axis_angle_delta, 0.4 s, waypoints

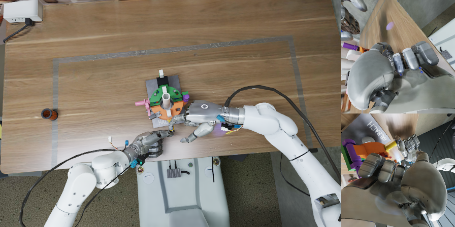R 393 -2 143, -39 62 -68, -80 -59 -7, 45, tips -59 -133 237, -57 -187 236, -27 -142 136, -6 -143 132, 16 -145 128. L 402 16 70, 9 -100 -2, 1 2 -100, 0, tips -40 166 218, -42 172 221, -21 153 128, -1 156 123, 20 157 118. Camera 347 29 888, 16 -2 -99, -11 -99 0

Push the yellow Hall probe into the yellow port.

right position: 0.0 0.0 0.0; gripper: 4.8; thumb: 0.0 -0.1 0.0; index: 0.0 0.0 0.0
left position: 0.8 0.0 0.0; rotation: -0.76 0.29 -0.58 0.4; index: 0.0 0.0 0.0; ring: 0.0 0.0 0.0
